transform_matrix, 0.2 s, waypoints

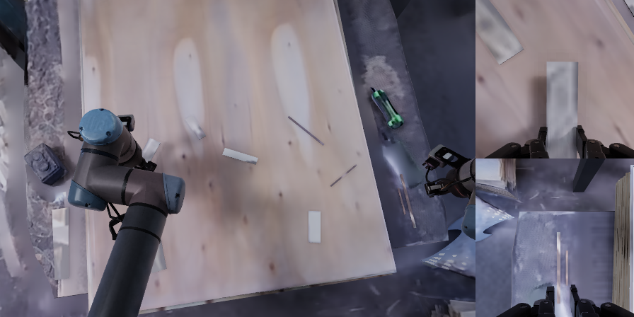R 498 -528 165, 0 0 -100, 0 100 0, 20. L 679 251 147, -1 0 -100, 54 84 0, 36. Camera 392 17 1141, 26 -4 -96, -14 -99 0
right matrix: -1.000 0.002 0.002 0.498 0.002 1.000 0.003 -0.528 -0.002 0.003 -1.000 0.165; gripper: 0.020
left matrix: -0.841 0.541 -0.005 0.679 0.541 0.841 0.000 0.251 0.005 -0.003 -1.000 0.147; gripper: 0.036

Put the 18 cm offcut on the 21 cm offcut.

right matrix: -1.000 0.013 0.002 0.500 0.013 1.000 0.003 -0.525 -0.002 0.003 -1.000 0.165
left matrix: -0.844 0.536 -0.005 0.677 0.536 0.844 0.000 0.254 0.004 -0.003 -1.000 0.147; gripper: 0.032
